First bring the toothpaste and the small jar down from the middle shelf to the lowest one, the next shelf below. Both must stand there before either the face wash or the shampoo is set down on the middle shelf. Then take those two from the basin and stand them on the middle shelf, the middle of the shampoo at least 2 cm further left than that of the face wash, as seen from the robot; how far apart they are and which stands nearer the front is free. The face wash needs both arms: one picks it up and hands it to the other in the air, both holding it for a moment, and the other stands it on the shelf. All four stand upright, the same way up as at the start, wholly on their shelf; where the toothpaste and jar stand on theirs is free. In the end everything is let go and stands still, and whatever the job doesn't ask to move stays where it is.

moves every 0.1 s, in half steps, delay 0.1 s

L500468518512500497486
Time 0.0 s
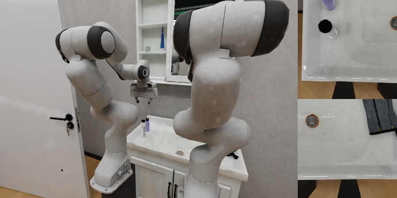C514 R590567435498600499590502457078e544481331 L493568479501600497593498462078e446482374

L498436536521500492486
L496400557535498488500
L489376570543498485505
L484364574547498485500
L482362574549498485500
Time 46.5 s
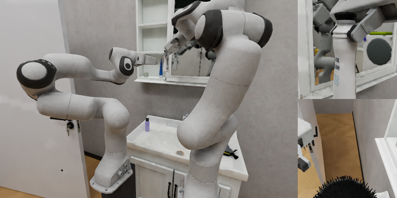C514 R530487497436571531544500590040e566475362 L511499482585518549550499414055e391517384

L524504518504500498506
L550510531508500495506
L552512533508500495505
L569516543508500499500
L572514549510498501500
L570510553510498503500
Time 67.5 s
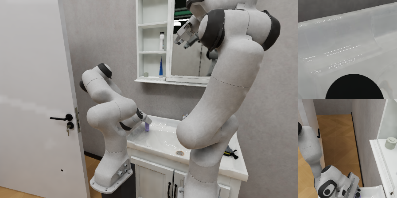C514 R547468488437571531545500590067e569475360 L498629532553569548566502425060e417523466

L513508493
L513508493
L513508493
L513508493
L513508493
L512508495
L510504497
L506500499
L504498502
L502496502
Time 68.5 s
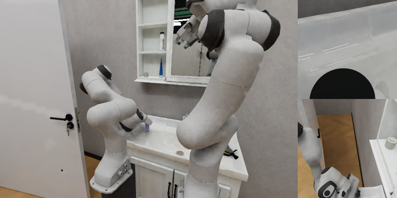C514 R547468488437571531545500590067e569475360 L499630531554569548566500425060e417525466

L502494502
L502494502
L502494502
L502494502
L502494502
L502494502
L502496500
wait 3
L500498500500500500495
L500498500500500500495
L500498500500500500493
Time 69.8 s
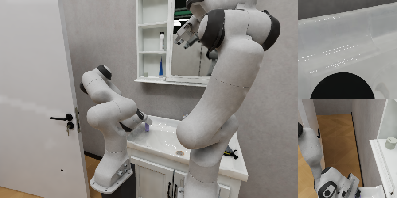C514 R547468488437571531545500590067e569475360 L500630532555568548566500425055e417525466

L498498500500500500493
L498498500498500500493
L498498500498500500493
L498498498498500500495
L498498498498500500493
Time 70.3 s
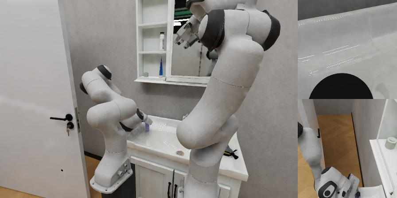C514 R547468488437571531545500590067e569475360 L500630532555568548566500425040e417525466

L498498498498500500495
L498498498498500500495
L498474496498500500506
L497448494
L495406490498502500500
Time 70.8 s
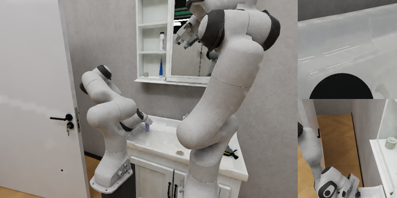C514 R547468488437571531545500590067e569475360 L500629532555568549566500425040e416524465

L490372483496504500500
L485352475492508503500
L481346470491512507500
L480350466489512511500
L482358464489512511500
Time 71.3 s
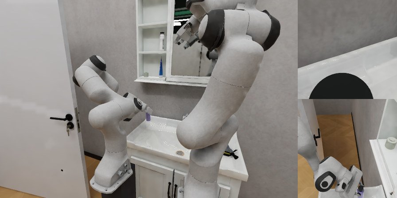C514 R547468488437571531545500590067e569475360 L501599534561563548562500421040e413508449

L484366463489510511500
L486370465489506511500
L489372471489502509500
L489374475489498509500
L492376481487492507500
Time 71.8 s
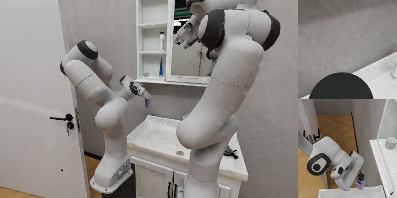C514 R547468488437571531545500590067e569475360 L499568532562564545558502418040e413494425

L491376489487488507500
L491374493487484507500
L494374497489482507500
L494374499488482505500
L494376501486482505500
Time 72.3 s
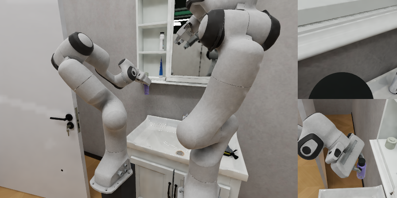C514 R547468488437571531545500590067e569475360 L498541531559564549563502422040e415488408

L494376503486482505500
L494374503486482505500
L494372505488480505500
L497372506488480505500
L499372510486480505500
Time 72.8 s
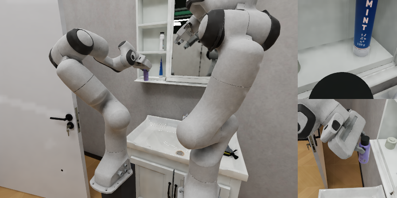C514 R547468488437571531545500590067e569475360 L496512532554564554570502428040e420486399

L501374514486480505500
L504376522487480507500
L509376527487480507500e573466522
L511376531487480507500e584462531
L516376535487480507500
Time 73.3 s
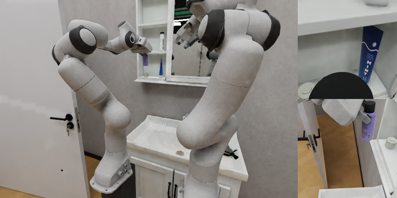C514 R547468488437571531544500590067e569475360 L495482532551564558575501434040e425483398

L520376538486480505500
L522374540486480505500
L522390540486480505500
L526406537486482503500
L527448531488486503500
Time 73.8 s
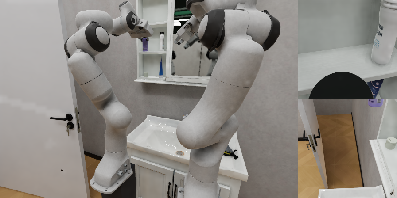C514 R547468488437571531544500590067e569475360 L495455535545565562580502440040e436479404

L525482528488490503500
L520510522486492501500
L516520516486494501500
L513524513488496499500
L513522511488496499500
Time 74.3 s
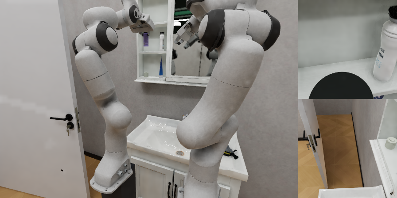C514 R547468488437571531544500590067e569475360 L496448538542565563582503443040e443477408

L513524511488496499500
L515524510488496499500
L515524508488496499500
L517524508488496499500
L517524508488496499500
L517524508488496499500
L517524508488496499500
L529528529488496499500
L542526552490496501500
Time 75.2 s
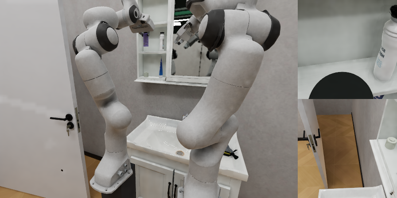C514 R547468488437571531544500590067e569475360 L497448538542566562583501444040e444477409

L550520573494498501500
L555516581
L546508572
L539504564501500506500
L532502557503500506500
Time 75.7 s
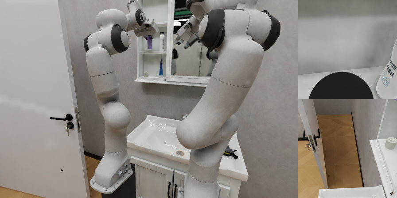C514 R547468488437571531544500590067e569475360 L504452549542568560583497445040e454477417

L527502549501500506500
L523502542501500506500
L518502534501502506500
L513502527501502506500
L506508521501502506500
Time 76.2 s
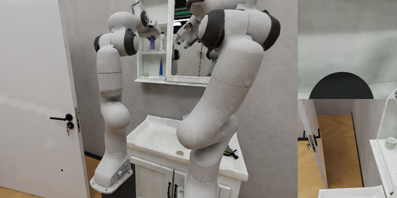C514 R547468488437571531544500590067e569475360 L510452556542568561584497445040e463478424

L502514520501500506500
L500518520
L500520520
L500518520
L498514516
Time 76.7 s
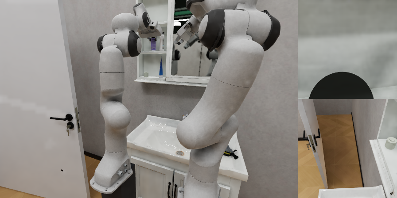C514 R547468488437571531544500590067e569475360 L512454558541568560584498445040e466478425

L496510515
L495506513
L495504513
L495504513
L495506513
L495506511
L495506511
L495506511
L495506511
L495506511
L495506511
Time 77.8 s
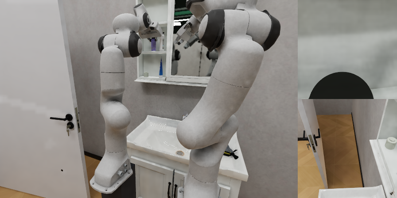C514 R547468488437571531544500590067e569475360 L512455559541569560584498445040e467479426

L497504508
L499500506
hold
hold
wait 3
L500500502500500500522
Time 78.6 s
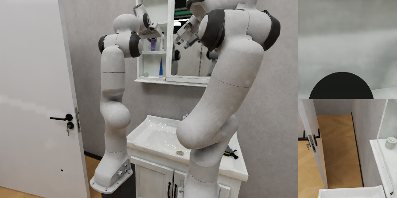C514 R547468488437571531544500590067e569475360 L511455560540569560584499445040e467479426

L500500502500500500522
L500500500500500500514
hold
L500504500
L500506500
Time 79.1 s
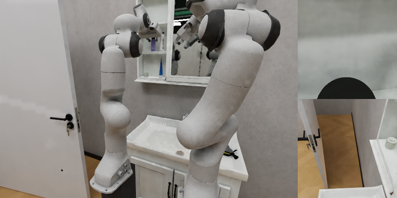C514 R547468488437571531544500590067e569475360 L511454560540568561583500445061e467479426

L500506500
L500506500
L486506477
L471506455
L457506432
L457506416
L462510411497504494500
L471514419497504492500
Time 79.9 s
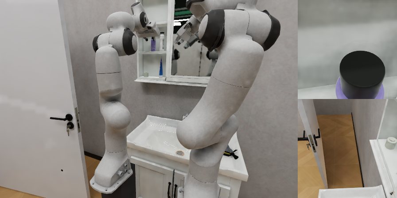C514 R547468488437571531544500590067e569475360 L505454555537569562584503446061e460477421

L487518437497504494500
L492518447497502494500
L495518454
L496516458
L494514460
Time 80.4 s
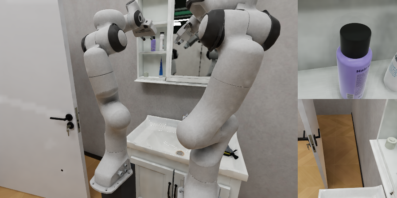C514 R547468488437571531544500590067e569475360 L500454547540569561583501444061e450477414

L492512463
L492512465
L490512467
L491512469
L495512474
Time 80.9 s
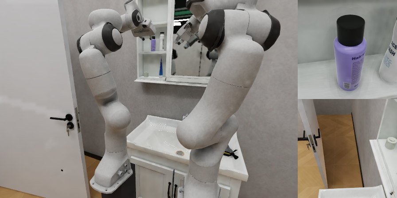C514 R547468488437571531544500590067e569475360 L499454543541569560583500444061e446477412

L498510480
L500510484
L501510486
L501510486
L501510486
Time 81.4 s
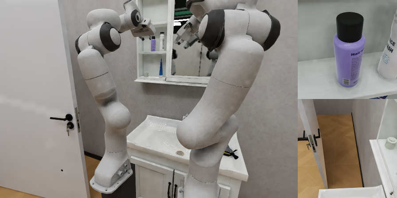C514 R547468488437571531545500590067e569475360 L498455542541569560583500444061e444477410

L501508486
L499506490
L497504494
hold
hold
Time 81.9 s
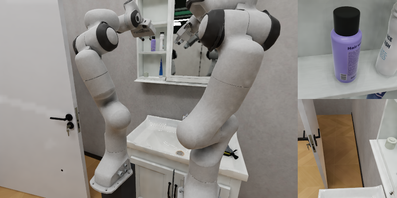C514 R547468488437571531544500590067e569475360 L498455540541568560583499445061e442477409

hold
hold
hold
hold
hold
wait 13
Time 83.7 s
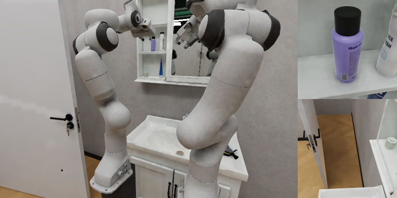C514 R547468488437571531544500590067e569475360 L498456540540568561583500445061e442477409

done
